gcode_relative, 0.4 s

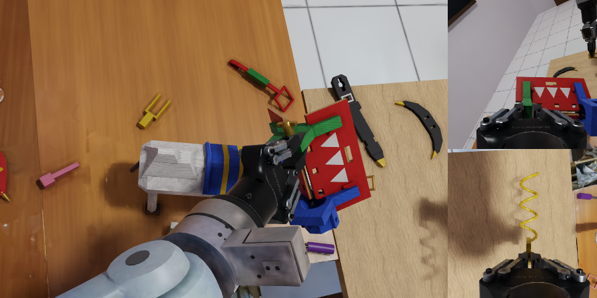R 496 -325 93, 13 44 -89, 10 89 45, 7. L 503 26 320, 65 -59 -48, -74 -35 -58, 14. Camera 294 213 872, 34 -16 -93, -6 -99 14

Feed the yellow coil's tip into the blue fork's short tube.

T1 G91 G1 X57.2 Y48.1 Z51.1 A13.9 B-11.0 C-9.3 S0.0
T2 G91 G1 X-2.1 Y25.9 Z1.9 A-19.6 B-5.2 C17.8 S0.0
